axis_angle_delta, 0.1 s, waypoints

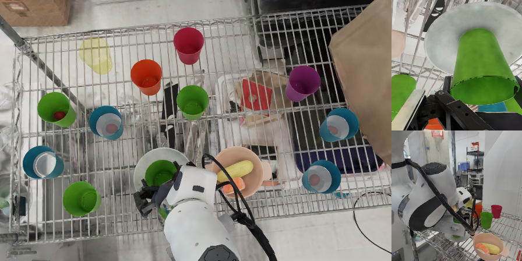R 643 63 74, 52 26 -81, -43 90 2, 74. Camera 531 -2 855, 25 -2 -97, -8 -100 0

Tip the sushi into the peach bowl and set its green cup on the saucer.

position: 0.7 -0.1 -0.4; rotation: -0.72 -0.24 -0.65 0.7; gripper: 3.9
